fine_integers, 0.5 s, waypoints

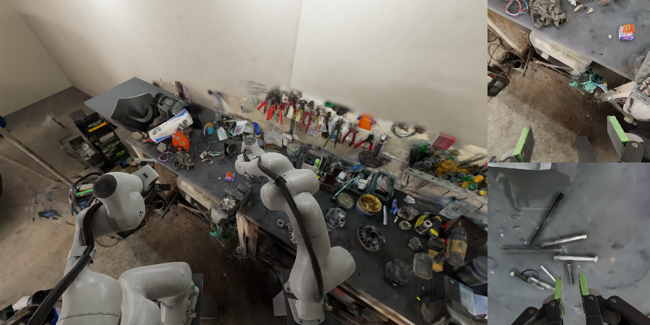R 685 -104 47, 12 -8 -99, 51 86 0, 22. L 356 357 399, 50 0 -86, -1 -100 -1, 88. Camera -125 -31 1152, 63 -1 -78, -4 -100 -2
68546,-10427,4700,7949,28984,-629,2232,35588,35660,39897,-30301,178,-8186,8759

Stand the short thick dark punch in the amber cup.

68979,-10881,1228,7265,28873,-583,2235,35589,35659,39897,-30301,178,-8186,8760
